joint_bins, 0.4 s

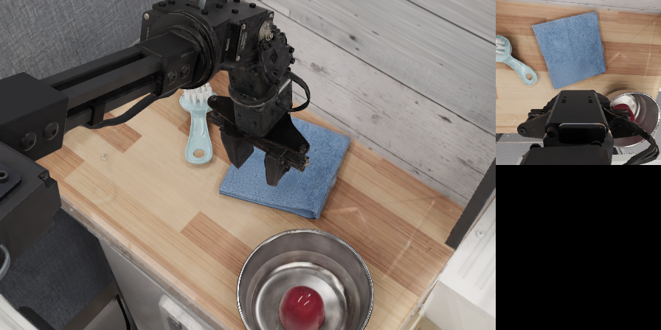R joints 8 10 20 -6 61 5, 306 22 82, 0 -8 -100, 8 -99 8, 32. Camera 54 -179 591, 40 34 -85, 65 -76 0

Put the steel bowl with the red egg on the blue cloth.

124 94 179 115 109 99 144
